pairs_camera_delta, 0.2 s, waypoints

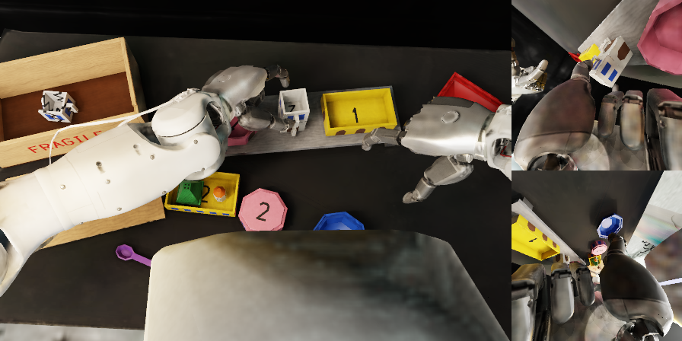R 222 -4 661, -18 39 90, 52 82 -25, 89, tips -68 -38 201, -69 -144 201, -28 -75 100, -8 -78 93, 10 -86 82. L 48 -116 742, 62 18 76, -9 -95 30, 65, tips -55 59 198, -54 136 199, -26 77 97, -6 79 93, 13 86 84. Camera 783, 0 -30 -96

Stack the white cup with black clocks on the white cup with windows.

R: position x=+0 y=+0 z=+0 rotation rx=-0.1 ry=-0.1 rz=+0.0 grip=+3 thumb thumb_x=+0 thumb_y=-1 thumb_z=+0 | L: position x=-1 y=-2 z=-5 rotation rx=+0.0 ry=+0.2 rz=+0.0 grip=+3 thumb thumb_x=+0 thumb_y=+0 thumb_z=+0 index index_x=+0 index_y=+0 index_z=+0
